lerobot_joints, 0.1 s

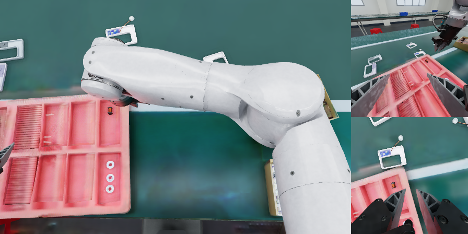R joints -16 -90 -7 -73 160 1 -78, 392 116 97, 11 -1 -99, -21 -98 -2, 23. L joints 12 41 25 -121 -61 -4 -27, 262 386 196, 75 -35 -56, -41 -91 1, 83. Camera 119 -15 831, 30 0 -95, 1 -100 0
{"right_j1.pos": -15.7, "right_j2.pos": -90.3, "right_j3.pos": -6.7, "right_j4.pos": -73.3, "right_j5.pos": 160.4, "right_j6.pos": 1.2, "right_j7.pos": -78.1, "right_grip.pos": 27, "left_j1.pos": 11.9, "left_j2.pos": 41.3, "left_j3.pos": 25.5, "left_j4.pos": -121.1, "left_j5.pos": -60.6, "left_j6.pos": -3.8, "left_j7.pos": -27.4, "left_grip.pos": 100}

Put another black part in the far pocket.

{"right_j1.pos": -15.8, "right_j2.pos": -77.6, "right_j3.pos": -5.6, "right_j4.pos": -83.1, "right_j5.pos": 161.5, "right_j6.pos": -4.9, "right_j7.pos": -78.4, "right_grip.pos": 29, "left_j1.pos": 11.9, "left_j2.pos": 41.3, "left_j3.pos": 25.5, "left_j4.pos": -121.1, "left_j5.pos": -60.6, "left_j6.pos": -3.8, "left_j7.pos": -27.4, "left_grip.pos": 100}
